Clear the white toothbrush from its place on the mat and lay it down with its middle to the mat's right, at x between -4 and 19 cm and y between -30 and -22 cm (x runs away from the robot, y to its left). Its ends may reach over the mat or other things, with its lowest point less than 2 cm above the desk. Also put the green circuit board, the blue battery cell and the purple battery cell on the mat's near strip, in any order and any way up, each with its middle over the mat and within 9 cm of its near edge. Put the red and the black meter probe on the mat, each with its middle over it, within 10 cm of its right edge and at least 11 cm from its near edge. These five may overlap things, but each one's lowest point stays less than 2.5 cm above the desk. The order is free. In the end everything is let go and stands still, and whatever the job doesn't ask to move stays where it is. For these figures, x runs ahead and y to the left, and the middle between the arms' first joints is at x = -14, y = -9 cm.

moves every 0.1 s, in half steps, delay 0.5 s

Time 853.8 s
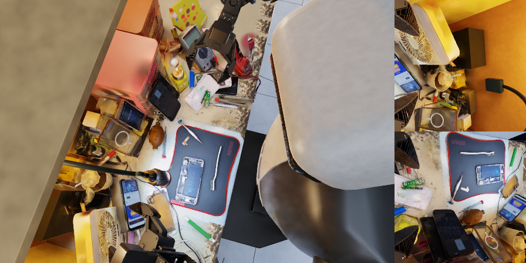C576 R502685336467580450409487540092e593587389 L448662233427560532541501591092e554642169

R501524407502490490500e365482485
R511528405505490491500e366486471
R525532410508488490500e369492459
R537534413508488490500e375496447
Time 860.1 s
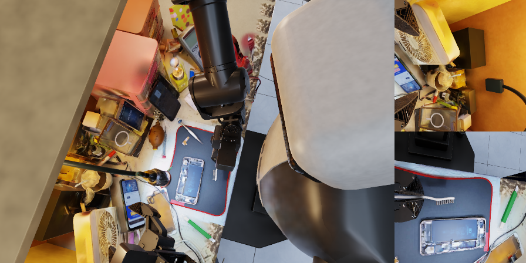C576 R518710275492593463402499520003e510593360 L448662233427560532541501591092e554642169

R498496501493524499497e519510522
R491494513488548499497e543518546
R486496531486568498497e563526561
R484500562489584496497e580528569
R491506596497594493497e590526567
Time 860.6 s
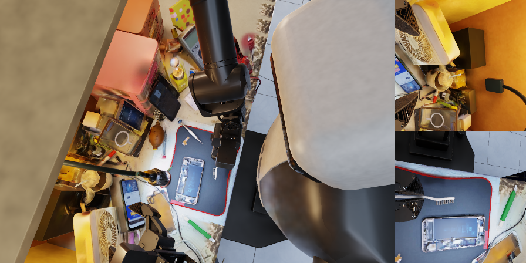C576 R518708275491592463402499521003e511591363 L448662233427560532541501591092e554642169

R505514621507594490497e593520559
R523518628512584488497e586516549
R535514609510566489497e571508536
R530510570507540492497e545504521
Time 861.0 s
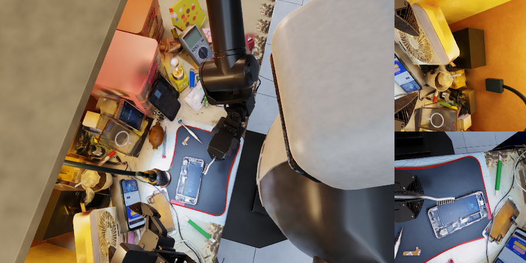C576 R513706279475589461418502558003e520595371 L448662233427560532541501591092e554642169

R519506527504514494497e519502507
R506502504
R500498500
hold
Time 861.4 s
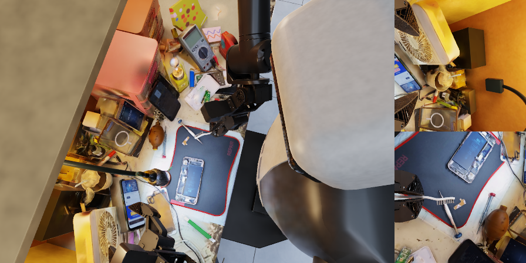C576 R513708303462591486470502595003e537598382 L448662233427560532541501591092e554642169

hold
hold
hold
R500508504
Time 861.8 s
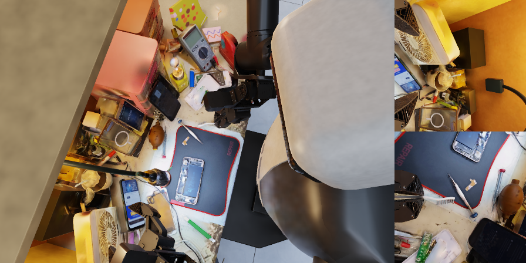C576 R516709309464593493481500598003e542599385 L448662233427560532541501591092e554642169

R500518509
R500524515
R502524514
R501524513
R503526512
R503526507
R503526503
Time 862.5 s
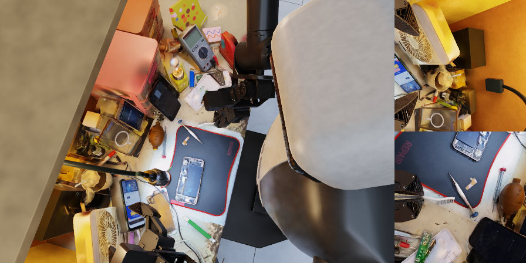C576 R515711310464593493481500598003e542599385 L448662233427560532541501591092e554642169

R502522499
R499518498
R497510499499500503514
R499504498499500503512
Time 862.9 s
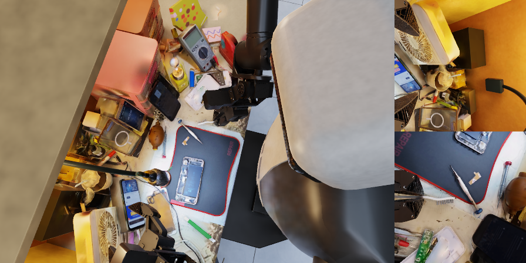C576 R515715313464593493481500598003e543600384 L448662233427560532541501591092e554642169

R503502501500500500509
hold
hold
hold
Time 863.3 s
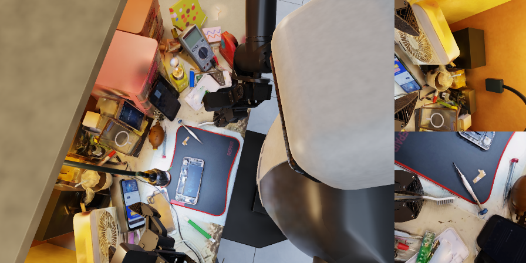C576 R516719313463593493481500598004e542602383 L448662233427560532541501591092e554642169

hold
R500492500
R500480500
R500474500500502500534
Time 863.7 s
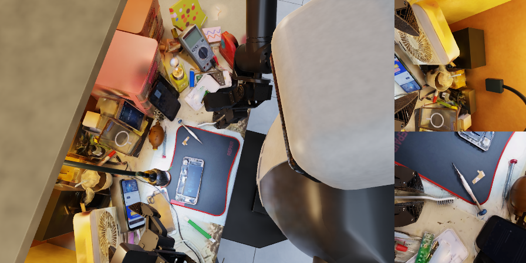C576 R516719313463593493481500598013e542603383 L448662233427560532541501591092e554642169

R501474502500502500534
R505474502500500500525
R507474506500500500509
R507474506
R507476506
R505484502
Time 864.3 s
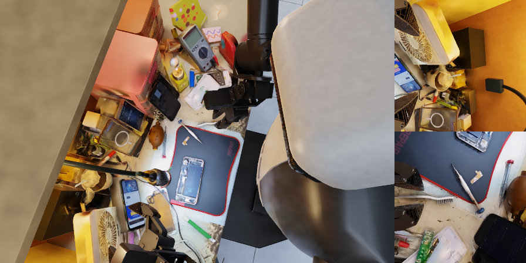C576 R516716313463593493482500598030e544601385 L448662233427560532541501591092e554642169

R503494501
hold
hold
hold
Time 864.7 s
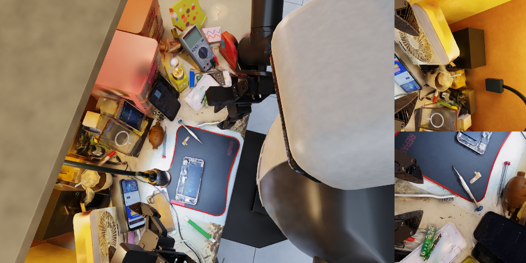C576 R517711314463593493482500598046e546598387 L448662233427560532541501591092e554642169

R525502526500512491500e515488509
R584508578502540475500e555466523
R628508602501562464500e588456530
R615502573499554470500e578466521
R549498526499524487500e536486508
R508498503
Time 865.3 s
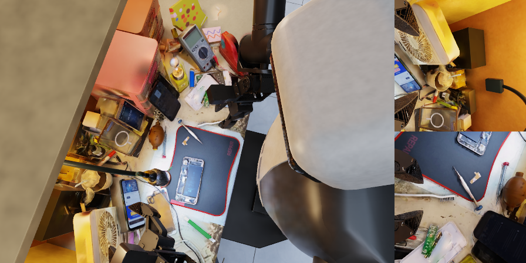C576 R519710315464593494484500599046e549596388 L448662233427560532541501591092e554642169

hold
hold
hold
hold
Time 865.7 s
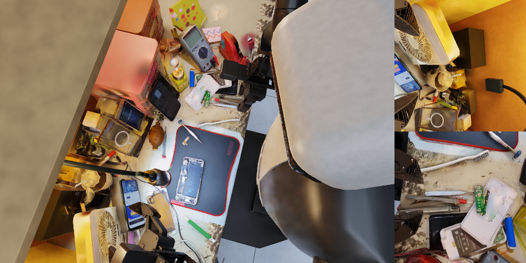C576 R539711331483598503518500598046e561590392 L448662233427560532541501591092e554642169

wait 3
R504508505
R509518509
R514526516502498499500
R517528514
R513528509
R510530507
R504526505
